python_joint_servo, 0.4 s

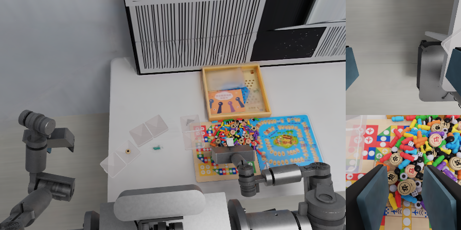R joints 134 -62 -6 118 4 -89 -85, 380 -272 89, 61 1 -79, 0 -100 -1, 30. L joints -122 -88 107 -110 -16 139 -24, 396 405 190, 3 -1 -100, -4 -100 0, 82. Camera -49 -23 1255, 46 -2 -89, -9 -100 -2
right.servo_j([2.336, -1.081, -0.102, 2.059, 0.063, -1.548, -1.478])
right.gripper.move(0.030)
left.servo_j([-2.136, -1.534, 1.873, -1.928, -0.286, 2.420, -0.420])
left.gripper.move(0.082)

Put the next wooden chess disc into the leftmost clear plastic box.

right.servo_j([2.196, -0.941, 0.009, 1.997, 0.025, -1.421, -1.508])
